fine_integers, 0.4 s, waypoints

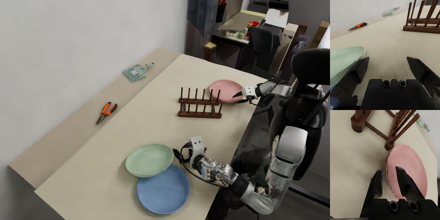R 253 -243 36, 76 23 -61, 59 -63 50, 27. L 320 165 37, 82 -42 -38, -50 -86 -13, 84. Camera 93 643 753, 40 -60 -69, -83 -56 0
25300,-24293,3559,23564,12600,12980,2711,32031,16525,3704,23560,-7506,16269,8400

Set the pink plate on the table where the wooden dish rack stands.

25893,-24271,2313,23628,12610,12877,0,32031,16525,3706,23560,-7507,16270,8400
